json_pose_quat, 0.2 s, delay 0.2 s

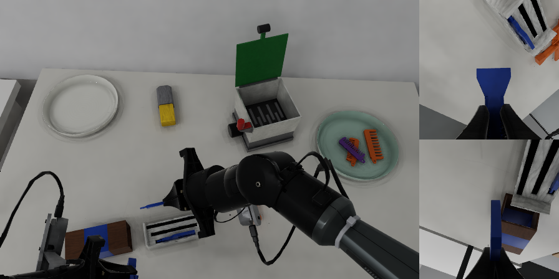R 286 113 130, 0 67 -74, -91 -31 -27, 4. L 160 173 111, 32 -66 -68, 80 -20 57, 12. Camera 89 31 688, 50 4 -86, 7 -100 0
{"right": {"position": [0.286, 0.113, 0.130], "rotation": [0.299, -0.784, 0.507, 0.197], "gripper": 0.004}, "left": {"position": [0.160, 0.173, 0.111], "rotation": [0.398, 0.773, 0.491, -0.047], "gripper": 0.012}}

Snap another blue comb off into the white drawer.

{"right": {"position": [0.277, 0.116, 0.109], "rotation": [0.197, -0.766, 0.561, 0.242], "gripper": 0.000}, "left": {"position": [0.154, 0.168, 0.111], "rotation": [0.411, 0.753, 0.509, -0.070], "gripper": 0.000}}
